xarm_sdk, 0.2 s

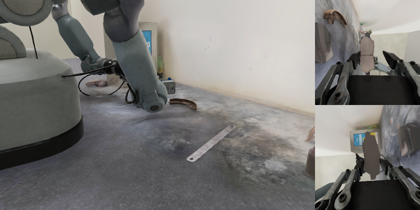R 327 12 144, 34 94 -3, -1 -3 -100, 46. L 350 37 159, 34 -94 2, -4 1 100, 66. Camera -154 -906 382, 50 80 -33, 85 -53 -1
right.set_servo_cartesian([327.4, 12.1, 144.2, -91.8, -0.2, -19.7])
right.set_gripper_position(390)
left.set_servo_cartesian([349.8, 36.7, 159.0, 89.0, -1.9, 20.0])
left.set_gripper_position(551)

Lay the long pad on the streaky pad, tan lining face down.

right.set_servo_cartesian([332.4, 14.9, 142.0, -98.0, -2.7, -19.5])
right.set_gripper_position(15)
left.set_servo_cartesian([348.8, 65.9, 156.2, 91.6, -3.6, 19.8])
left.set_gripper_position(557)
